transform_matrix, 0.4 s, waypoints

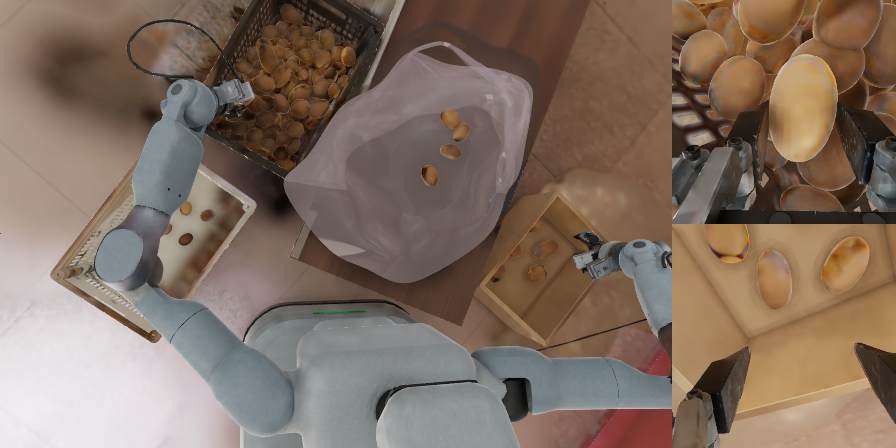R 215 -752 251, 6 -20 -98, 90 43 -3, 70. L 646 274 250, 30 -28 -91, -91 -37 -18, 39. Camera 308 200 1468, -1 -15 -99, -2 -99 15
right matrix: -0.422 0.904 0.062 0.215 0.882 0.426 -0.200 -0.752 -0.208 -0.030 -0.978 0.251; gripper: 0.070
left matrix: 0.291 -0.909 0.298 0.646 -0.884 -0.374 -0.279 0.274 0.366 -0.182 -0.913 0.250; gripper: 0.039

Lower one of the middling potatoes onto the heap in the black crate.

right matrix: -0.402 0.912 0.079 0.220 0.893 0.410 -0.189 -0.745 -0.205 -0.005 -0.979 0.267; gripper: 0.062
left matrix: 0.298 -0.906 0.300 0.646 -0.882 -0.381 -0.276 0.274 0.365 -0.182 -0.913 0.250; gripper: 0.057
